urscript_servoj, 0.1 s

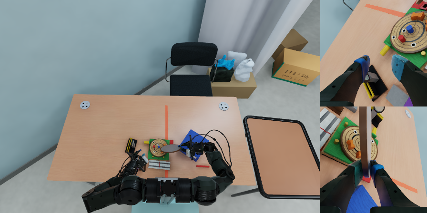R joints 28 41 -46 61 -35 25 61, 289 -92 155, 15 91 -37, 78 12 61, 6. L joints 25 -64 32 115 -2 21 4, 244 152 177, 83 -37 -43, -56 -58 -59, 28. Camera -84 30 1320, 51 1 -86, 1 -100 0
servoj([0.4846, 0.7184, -0.8105, 1.0716, -0.6034, 0.4404, 1.0573]) # right
rq_move(239) # right
servoj([0.4313, -1.1168, 0.5549, 2.0069, -0.0422, 0.3610, 0.0779]) # left
rq_move(179) # left

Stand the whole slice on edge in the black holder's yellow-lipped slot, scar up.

servoj([0.5045, 0.5636, -0.8528, 1.1178, -0.6956, 0.3891, 0.8670]) # right
rq_move(255) # right
servoj([0.3629, -1.1090, 0.6701, 2.1589, 0.2662, 0.2348, 0.3706]) # left
rq_move(177) # left
